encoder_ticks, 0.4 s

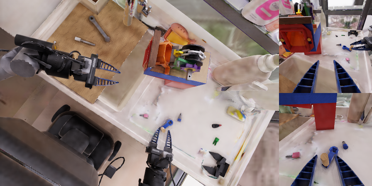R joints 48 -38 -4 -119 28 -18 -32, 277 -321 33, 92 26 -30, 27 -96 0, 42. L joints -4 37 -17 -129 79 39 134, 337 -11 161, 41 -90 -17, -91 -41 1, 33. Camera 249 -71 743, 15 -8 -98, 56 -81 15
2589,1621,1999,688,2371,1841,1679,42,2007,2469,1852,575,2944,2497,3578,33

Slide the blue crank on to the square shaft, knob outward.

2618,1529,1943,637,2348,1850,1729,42,2007,2469,1852,575,2944,2497,3578,32
